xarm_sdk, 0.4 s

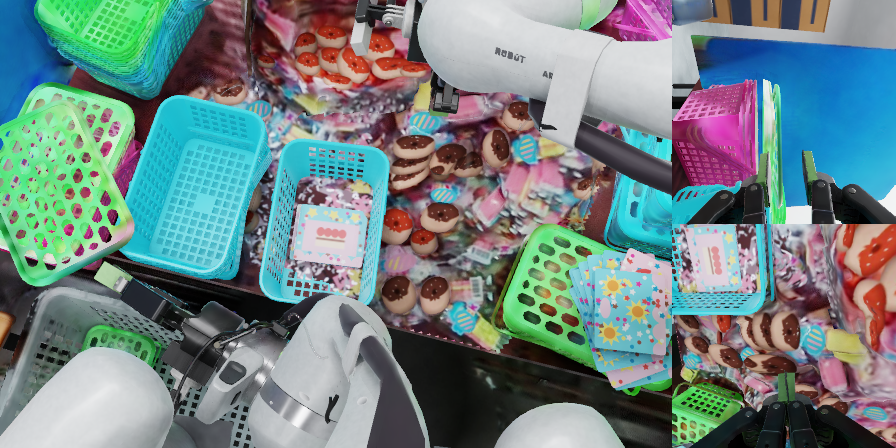R 477 -83 158, -17 1 -99, 99 -1 -17, 0. L 221 281 133, 39 91 10, -11 -7 99, 31. Camera 68 -4 954, 29 3 -96, 12 -99 0
right.set_servo_cartesian([477.3, -83.3, 157.6, -170.1, -0.4, 89.2])
right.set_gripper_position(1)
left.set_servo_cartesian([220.7, 280.6, 133.2, 84.0, 4.4, 156.4])
left.set_gripper_position(305)

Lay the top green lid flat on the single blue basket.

right.set_servo_cartesian([476.7, -82.7, 158.4, -169.9, -0.5, 89.3])
right.set_gripper_position(0)
left.set_servo_cartesian([222.7, 286.3, 129.9, 84.0, 3.6, 156.4])
left.set_gripper_position(307)
